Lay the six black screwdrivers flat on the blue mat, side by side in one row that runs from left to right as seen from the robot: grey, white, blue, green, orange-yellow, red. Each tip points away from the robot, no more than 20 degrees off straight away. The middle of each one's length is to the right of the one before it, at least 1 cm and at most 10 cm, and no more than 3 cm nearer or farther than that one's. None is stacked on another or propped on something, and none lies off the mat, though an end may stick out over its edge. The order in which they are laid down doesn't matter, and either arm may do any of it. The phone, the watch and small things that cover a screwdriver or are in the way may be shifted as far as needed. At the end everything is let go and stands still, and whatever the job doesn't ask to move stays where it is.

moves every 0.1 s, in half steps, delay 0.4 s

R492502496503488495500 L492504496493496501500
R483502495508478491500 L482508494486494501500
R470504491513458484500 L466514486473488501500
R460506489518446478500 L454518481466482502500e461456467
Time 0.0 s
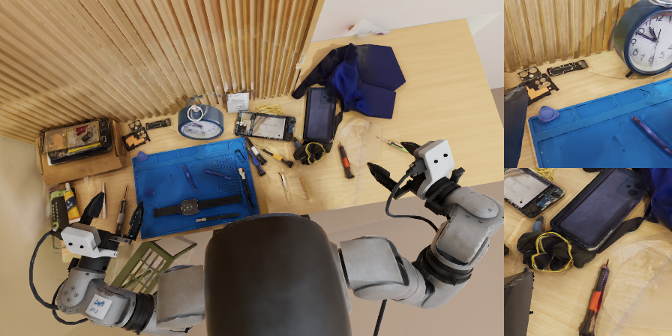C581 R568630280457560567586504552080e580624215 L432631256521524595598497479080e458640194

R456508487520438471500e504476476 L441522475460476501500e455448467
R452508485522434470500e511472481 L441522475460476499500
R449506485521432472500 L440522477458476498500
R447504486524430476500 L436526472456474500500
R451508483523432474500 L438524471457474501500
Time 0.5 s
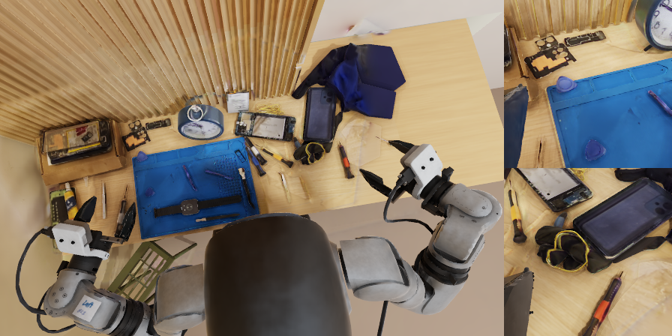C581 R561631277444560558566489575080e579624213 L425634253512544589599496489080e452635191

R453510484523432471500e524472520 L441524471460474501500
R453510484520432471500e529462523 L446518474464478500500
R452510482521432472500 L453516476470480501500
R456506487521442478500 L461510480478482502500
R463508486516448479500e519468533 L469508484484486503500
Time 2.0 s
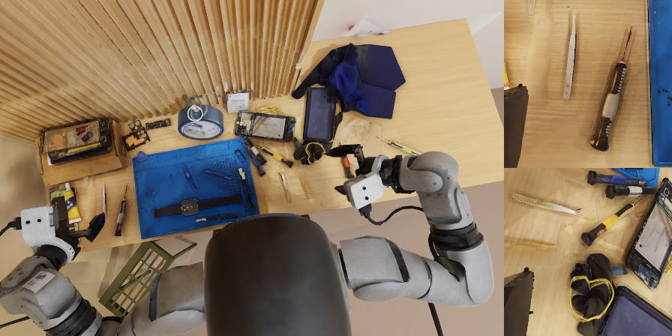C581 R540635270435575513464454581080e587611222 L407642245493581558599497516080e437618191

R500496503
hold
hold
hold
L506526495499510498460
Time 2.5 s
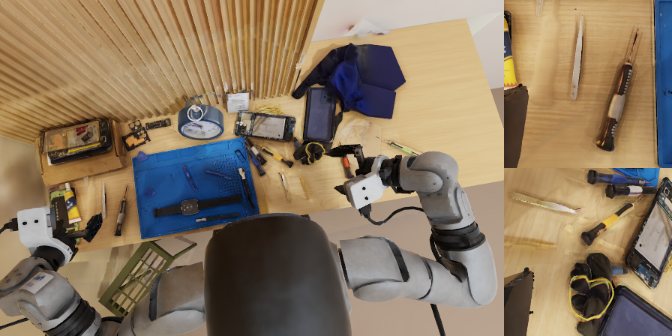C581 R540635270435575513463455581080e588610222 L406642245492581558599498516080e437618191

L512552490497522500460
L520580486497534500463
L524592486498542501482
L524580488498538501493
L521564491498532501500
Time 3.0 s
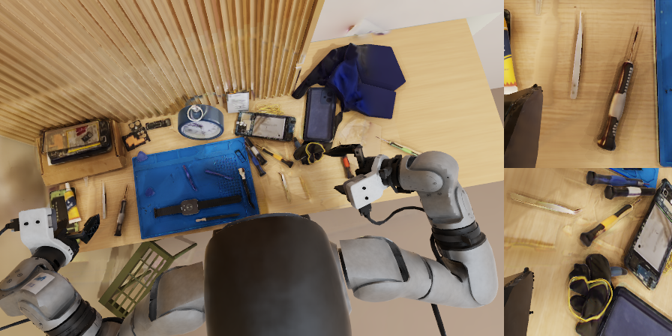C581 R540635270435575513463454581080e588610223 L407645244495581558599498512046e438619190

L513534497500518500500
L507516499500508497500
L507504502
L505502503
L505500503
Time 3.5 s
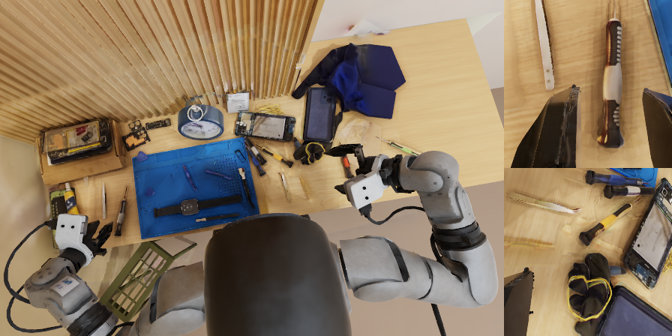C581 R540635271435575513463454581080e588610223 L410661241507582557599499489029e443622187

L505500503
L504500505
L503500503
hold
hold
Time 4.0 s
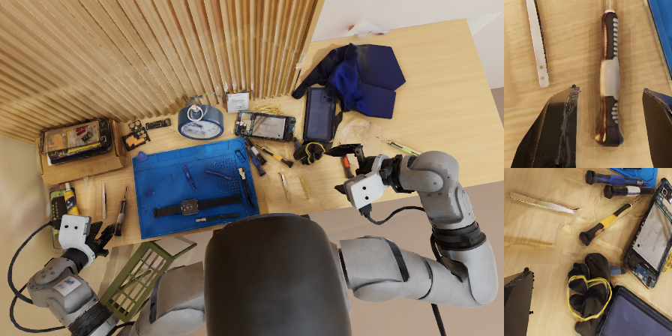C581 R540635271435575513463454581080e588610223 L410661241508582556599498489029e443623187

hold
R487502497503488495500 L506512508
R475506495507476489500 L511524517
R453514489512454483500 L508532517
R442522485514442476500e507448579 L504534512
R434526482516432472500e498426599 L498538504
R434532479515432470500 L497542500
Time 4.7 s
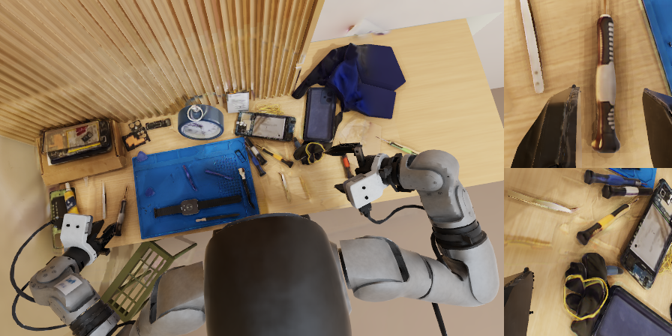C581 R539634271436576512457452577080e588607227 L412663243510581558599497488029e443624188

R436532478513434472500 L497540497
R442542472508438468500 L500534497
R445550467504436463500 L499524498
R452550472510436458500 L499518498
R453542484516436459500 L499510498500500503471
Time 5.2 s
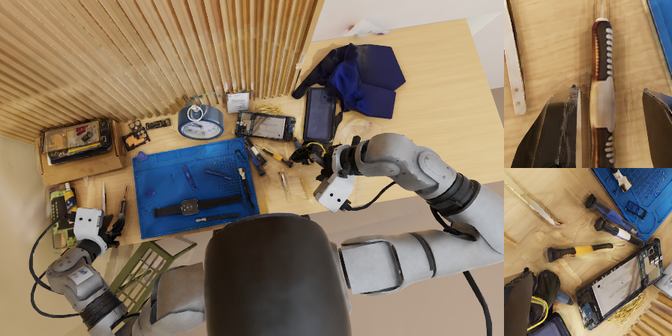C581 R523634271449586500419452533080e584600248 L413670245510581558599497488029e444627190

R450536492520436461500e387494583 L499506498500500503471
R453530496521442465500e393476565 L499502498498502501485
R461530496519446466500 L499502498498500501487
R472526497513460474500 L499496498498500501487
R481518502512472483500 L499490498498500501487
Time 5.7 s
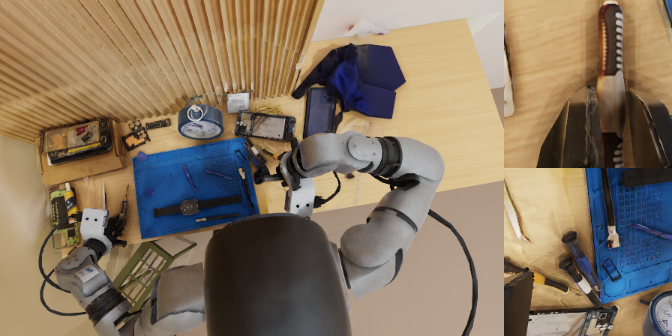C581 R507639266473596489406471481080e566608271 L413674245509581558599497488013e445629190

R494512505508486488500e476468509 L499470498
R498506504506492495500e489462506 L497452500
R503504503 L500448503
R503506497 L500452503
L500468503
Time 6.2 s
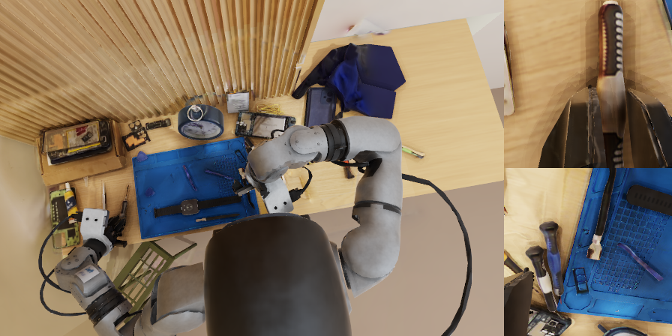C581 R500643265490599493413488452080e550604280 L412673244509582557599498488013e445628190

Re494480502 L498482501
Re496480501 L498494501
L498496501
hold
hold
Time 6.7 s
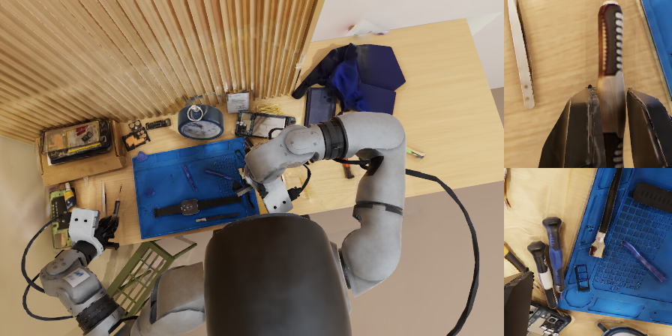C581 R500643266491599495413489451080e550600280 L412665244509582557599498488013e444625189

hold
hold
hold
hold
hold
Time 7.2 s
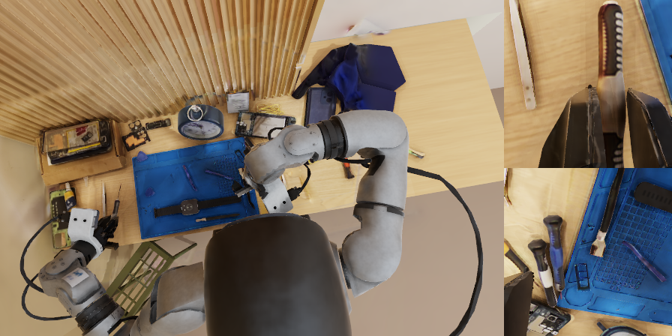C581 R501644266491599495414490451080e549598280 L412664244508582557599498488013e443625189

hold
hold
R487512506502488499460 L521500516500496497490
R473526509503474497460 L541500531499490496490
R461540516506462495460 L574500556501482492490
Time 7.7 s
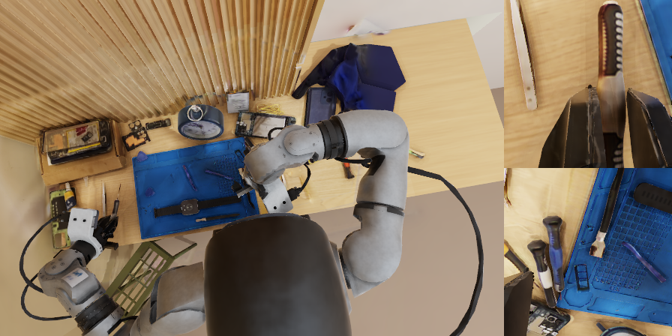C581 R501644266491599495414490451080e548598280 L412664244508582557599498488013e443625189

R461544521507460497476e437494502 L595502573500478490490
R461546521507458497488e435492499 L608504577497474487490
R464548522508458494500 L612506574494474487490
R463550517506456495500 L606512564491476486490
R463548525509458495500 L608514557490482485490
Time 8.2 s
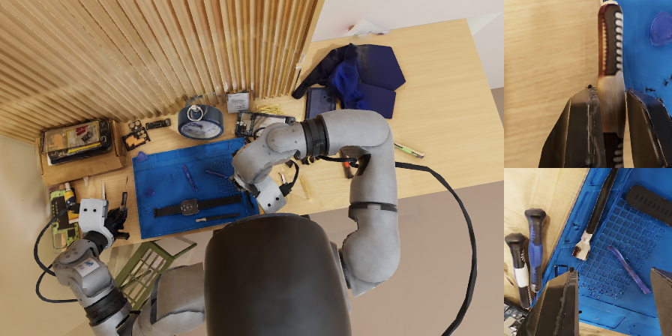C581 R494649267493600494425491435026e541600281 L422663254506580559600495497013e444629193

R463546527509458495500 L593518545493488485490
R463546527509458495500 L583524539499492483490
R470540527508462494500 L552540520497498490490e512508498
R473530527509468495500 L522548508e496490475
R486516524507484497500 L510534510
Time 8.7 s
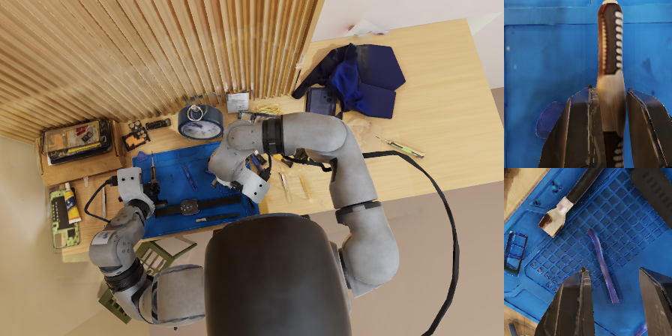C581 R484659269497600496450495413023e525602278 L440664269499581559598490515013e444637205

R497506518506494498500 L513520513
R500500510 L508510509503502497514
L507506505502502499507e493494495
R497498500 L507504505e493494498
R497498500 L508502504
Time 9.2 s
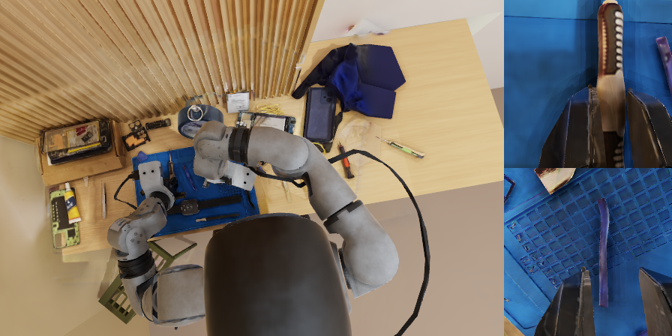C581 R480666273501600500469500405023e514604272 L446672271501582558598487517013e445639206

L511502504
L510502502
L508502504
L505500503
L503500503
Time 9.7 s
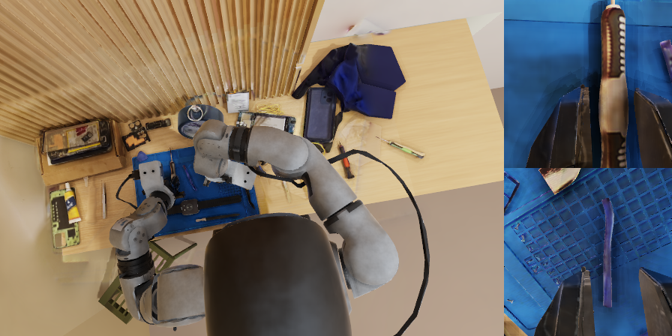C581 R479665273500600499469500405023e514604272 L445672271501582558598487517020e445638205

hold
hold
hold
R498502501
R496504501
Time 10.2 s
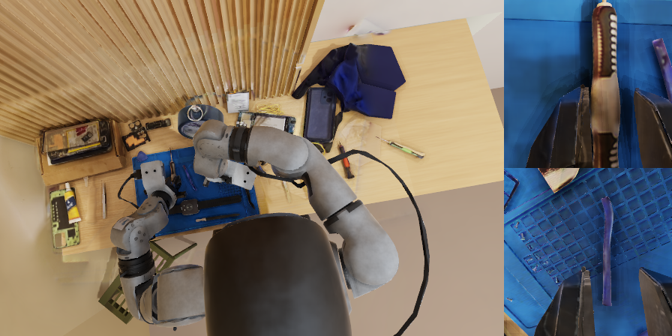C581 R479665273500600500469500405023e514604272 L446673272502582558598486516020e445638205

R494508502
R495508504
R498510507
R498510507
R499510508
R502510509e492490496
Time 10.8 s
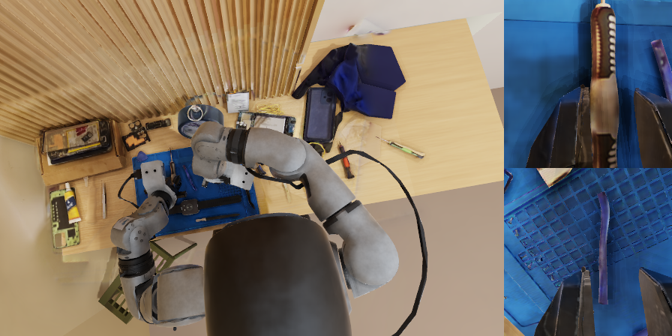C581 R478666273500600499470499405023e513604271 L446672272502581558598486516020e445638205

R505512509e495490497
R505516506
R506518501
R504514505
R505514506
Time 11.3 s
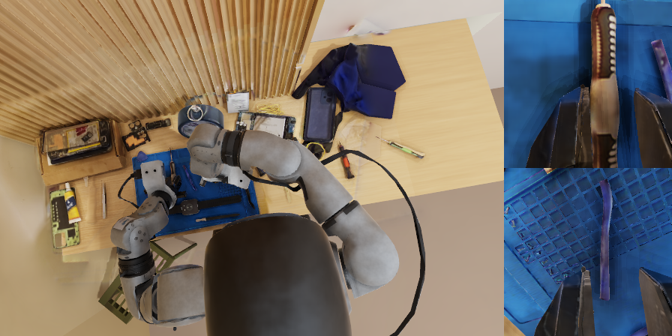C581 R477667274499600501470501405023e511603270 L446672272502581558598486516020e445638205

R506516508
R506516508
R508518507
R508518507
R508516507
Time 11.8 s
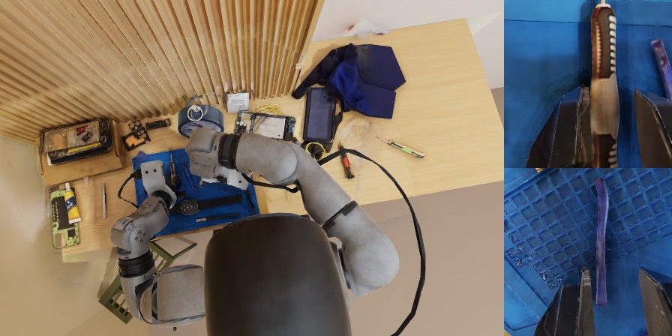C581 R476669273499600499470499405023e510603268 L446672272502581558598486516020e445638205

R509516508
R509516508
R508514507
R508514507
R509514505
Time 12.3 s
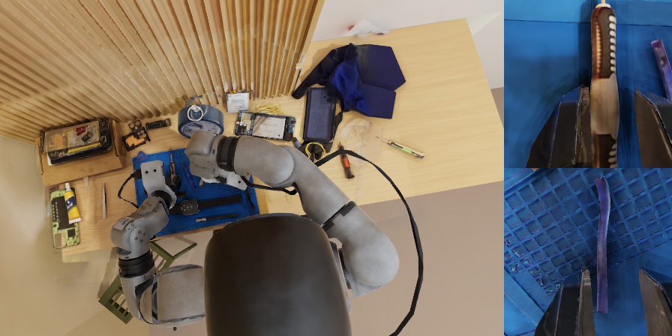C581 R475671273499600499470499405023e509604268 L446672272502581558598486516020e445638205

R511516507
R511514507
R508514507
R509514505
R509514508
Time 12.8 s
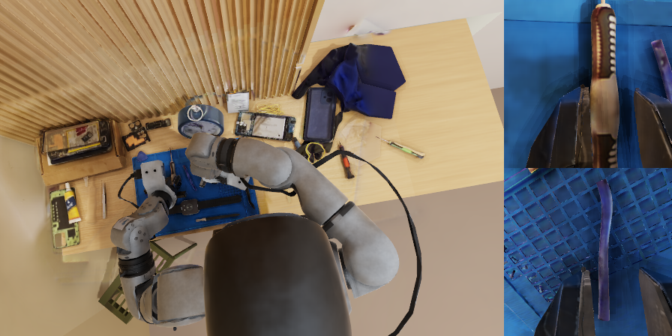C581 R475673273499600499470499405023e508605267 L446672272502581558598486516020e445638205

R511514507
R510514510
R500500500500500500500
R500500500
hold
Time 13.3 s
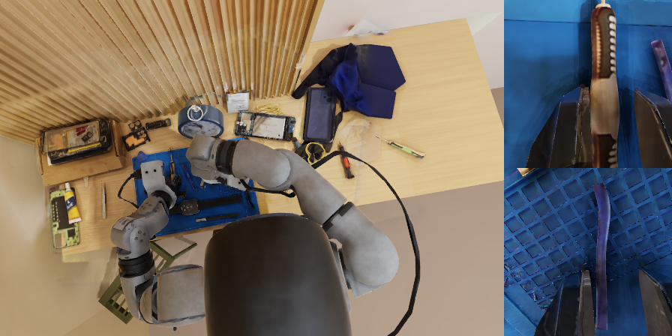C581 R475674273499600499470498405023e508606266 L446672272502581558598486516020e445638205

R504502505
R504502505
R504502505
R505502509505500496500 L497474500
R507500512506500495500 L493448498
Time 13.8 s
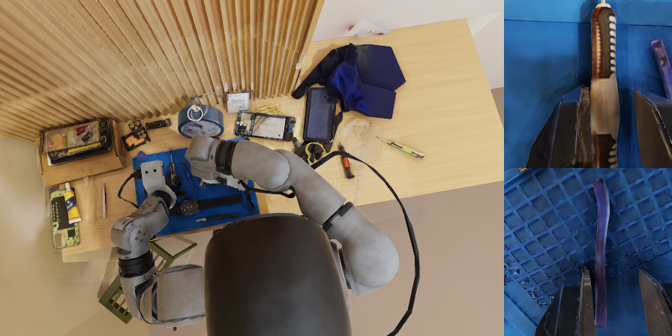C581 R475674272498600498470498405023e508606266 L446672272502581558598486516020e444638205

R507500512505500496491 L472428487502504499500
R507502512503502497490 L451422478503506497500e443430474
R506502511502502499482 L422424468504506499500e445414457
R505502509502500499486 L409422470509506495500
R504502505 L395418472513504497500
R505502506 L383418463511502501500
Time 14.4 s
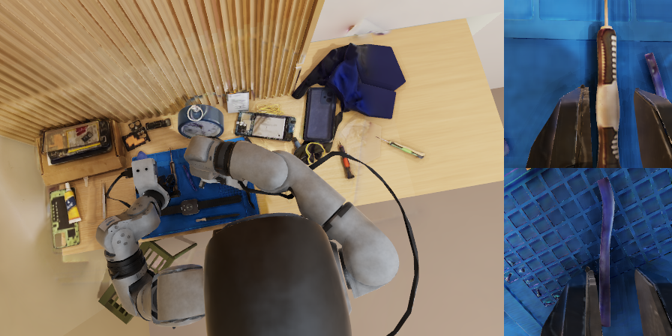C581 R475674273499600500470499405015e507606266 L441663270501582558598488515020e440633205

R504502505 L379418462510502502500e485402463
R504502505 L378412470514502504500e487408477
R503492503 L379408474517504505500
R503484503 L379406472517504505500
R506470501 L388416470514504504500
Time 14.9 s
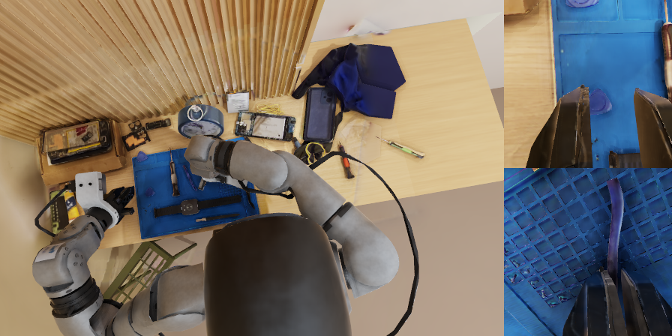C581 R475674274499600499470499405005e507605266 L421648260508580559598483509020e433615198

R504460489 L398424469512502506500
R502458480494500502496 L423442475509500505500
R501462479494500502496 L441458478505500503500
R495476481494500502496 L467478485
R493486485493500503496 L482490491
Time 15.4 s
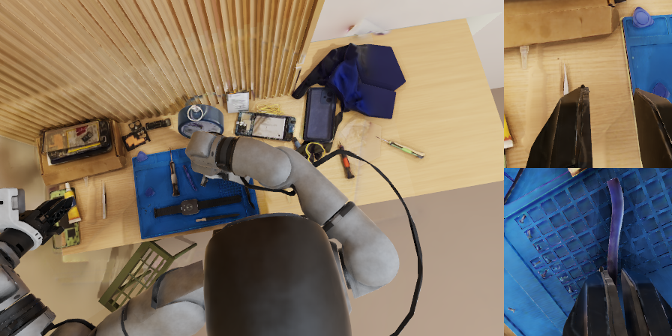C581 R478670277502600504470504405005e509604268 L398631254511575565599483503020e430600198

R491492489495500504496 L493498495
R491494489495500504496 L495498497
R491494489495500504496 L495496497
R491494489495500504496 L496496498
R494494492 L497496500
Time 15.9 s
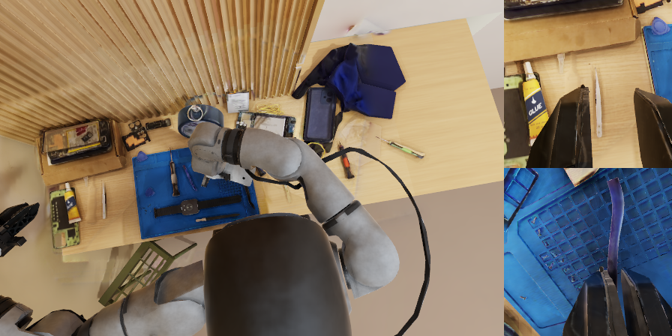C581 R479667276502600503470504405005e511602270 L391626252511574567599485502020e428596203

R496496495
hold
hold
hold
R516500497500514500496
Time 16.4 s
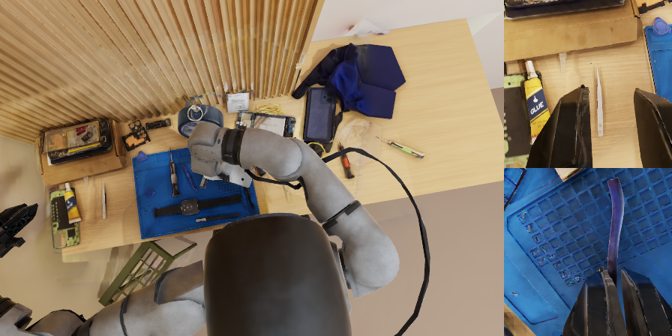C581 R478666274501600501470501405005e512602271 L391626251510573567599485502020e428596203

R533500494500528500496
R556500480497548503496
R567498469497560503496
R578496463497568503496
R578496460497570503496
R578496463497570503496
